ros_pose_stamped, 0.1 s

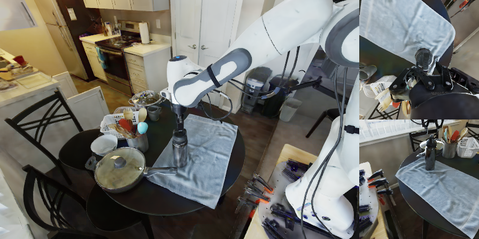R 580 118 291, -1 -1 -100, -72 70 0, 59. Camera 196 554 824, 51 -58 -63, -76 -65 -2
pose: {position: {x: 0.5804, y: 0.1178, z: 0.2915}, orientation: {x: 0.390, y: -0.921, z: 0.001, w: 0.008}}
gripper: {position: 0.0594}

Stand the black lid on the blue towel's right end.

pose: {position: {x: 0.5793, y: 0.1142, z: 0.2785}, orientation: {x: 0.393, y: -0.919, z: -0.001, w: 0.001}}
gripper: {position: 0.0599}
